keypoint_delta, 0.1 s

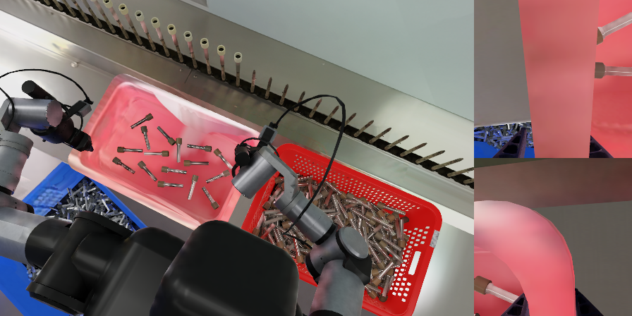R 53 1087 242, 3 91 41, 89 17 -43, 34. L -485 1090 270, 9 100 -3, 89 -10 -44, 41. Camera 1217, 0 98 21, 100 0 0

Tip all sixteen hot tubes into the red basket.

R498501500531506486471494515 L500502500465504518537496482
